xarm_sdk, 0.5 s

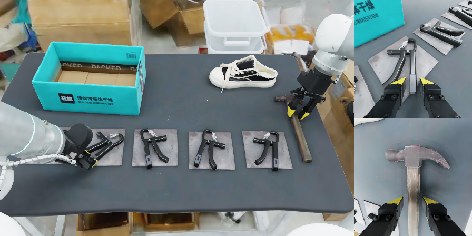R 831 -470 23, -25 28 -93, 0 -96 -29, 43. L 644 241 25, 32 -30 -90, -69 -73 0, 31. Camera 141 -4 849, 63 -3 -77, -2 -100 2
right.set_servo_cartesian([831.4, -470.0, 23.5, -162.5, 13.6, 4.1])
right.set_gripper_position(424)
left.set_servo_cartesian([644.5, 241.0, 24.5, -180.0, -26.0, -43.5])
left.set_gripper_position(313)

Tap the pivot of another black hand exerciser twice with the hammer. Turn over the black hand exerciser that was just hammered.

right.set_servo_cartesian([831.8, -469.6, 21.2, -162.5, 13.6, 4.0])
right.set_gripper_position(0)
left.set_servo_cartesian([644.4, 240.9, 21.2, -180.0, -26.0, -43.0])
left.set_gripper_position(0)
